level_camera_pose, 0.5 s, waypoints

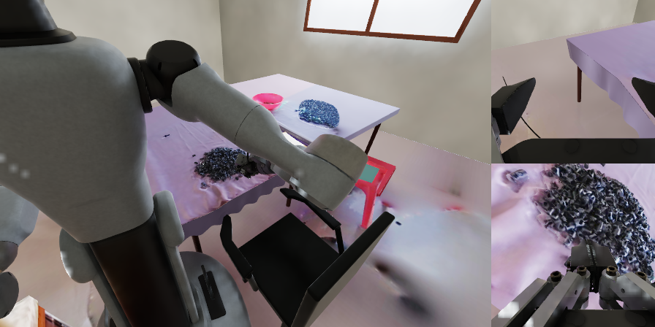R -46 597 725, -60 57 55, 31 -47 83, 3. L -764 476 742, -29 25 92, 95 1 30, 98. Camera 670, 0 61 79, 100 0 0
R488649431440557555531453583003 L309619435471525592595501530098

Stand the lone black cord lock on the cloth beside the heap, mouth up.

R492658430450557565574490567021
